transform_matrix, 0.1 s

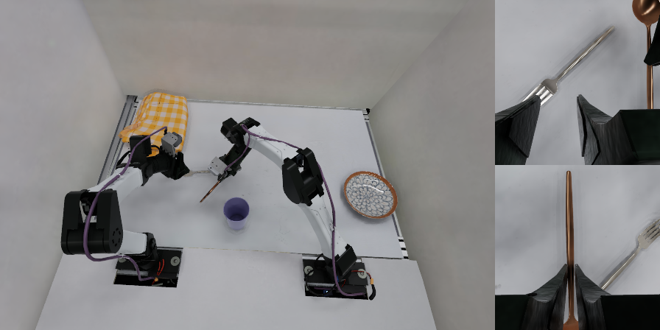R 286 100 71, -52 55 -66, 56 80 22, 7. L 322 242 86, 61 -55 -57, -57 -80 17, 42. Camera -174 -11 914, 53 1 -85, 6 -100 2
right matrix: -0.648 0.560 -0.516 0.286 0.254 0.797 0.547 0.100 0.718 0.224 -0.659 0.071; gripper: 0.007
left matrix: 0.548 -0.572 0.611 0.322 -0.221 -0.803 -0.553 0.242 0.807 0.168 -0.567 0.086; gripper: 0.042

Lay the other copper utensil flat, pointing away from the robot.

right matrix: -0.647 0.561 -0.516 0.286 0.255 0.797 0.547 0.100 0.718 0.223 -0.659 0.071; gripper: 0.000
left matrix: 0.417 -0.790 0.449 0.328 -0.409 -0.605 -0.683 0.219 0.811 0.101 -0.576 0.090; gripper: 0.043
